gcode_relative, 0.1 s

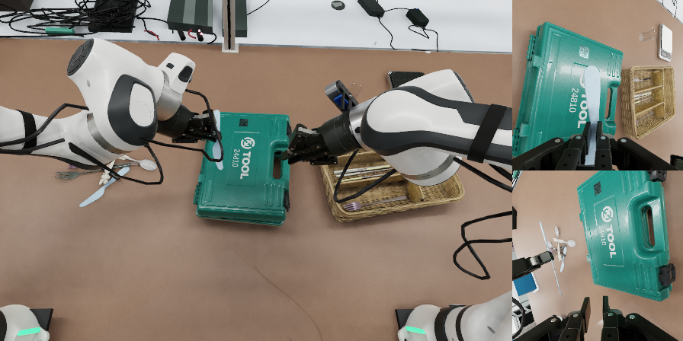R 352 -110 278, 5 63 -77, -16 -76 -63, 20. L 424 61 241, 19 -64 -75, 6 -75 66, 11. Camera -2 2 903, 45 -5 -89, 0 -100 6

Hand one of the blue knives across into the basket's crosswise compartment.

T1 G91 G1 X-0.1 Y15.1 Z3.1 A1.3 B-1.5 C3.0 S19.9
T2 G91 G1 X-2.3 Y-16.4 Z2.3 A-0.8 B-1.1 C-1.8 S0.3
